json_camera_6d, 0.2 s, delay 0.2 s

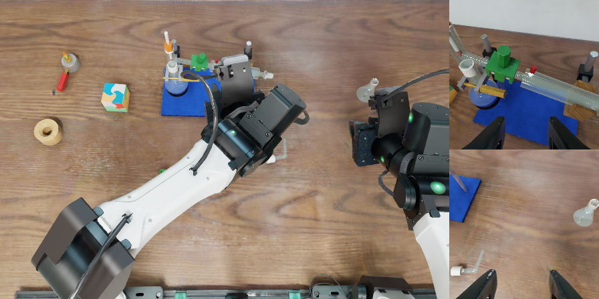R 259 -47 761, -18 -46 87, 98 -15 13, 38. L -2 -116 761, -27 -63 73, 96 -23 15, 32. Camera 906, 1 -32 -95
{"right": {"position": [0.259, -0.047, 0.761], "rotation": [-0.071, -0.874, -0.481, 0.980, -0.150, 0.128], "gripper": 0.038}, "left": {"position": [-0.002, -0.116, 0.761], "rotation": [-0.069, -0.742, -0.666, 0.962, -0.227, 0.154], "gripper": 0.032}}

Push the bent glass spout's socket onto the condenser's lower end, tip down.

{"right": {"position": [0.321, -0.013, 0.755], "rotation": [-0.003, -0.928, -0.373, 1.000, -0.012, 0.021], "gripper": 0.038}, "left": {"position": [0.046, -0.088, 0.804], "rotation": [-0.062, -0.892, -0.448, 0.983, -0.133, 0.129], "gripper": 0.030}}
